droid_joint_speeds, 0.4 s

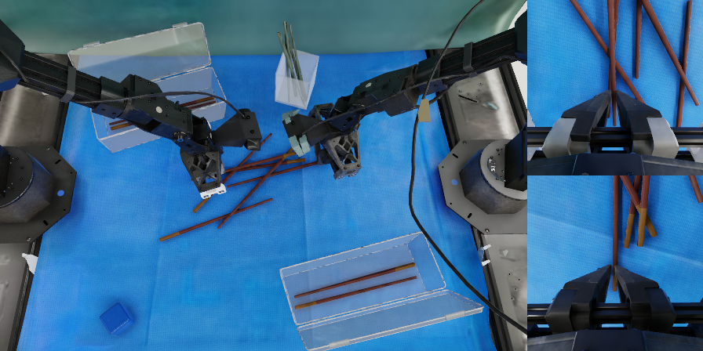R joints -16 9 40 13 29 -43, 74 -132 19, -5 22 -97, 96 28 2, 0. L joints 6 15 31 2 34 -8, 48 91 21, 4 -17 -98, -97 -23 0, 4. Camera -316 4 798, 42 -2 -91, -2 -100 1

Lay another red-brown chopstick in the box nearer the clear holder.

[0.00, 0.00, 0.00, 0.00, 0.00, 0.00, 1.00, 0.00, -0.19, -0.06, -0.01, 0.26, 0.01, 1.00]
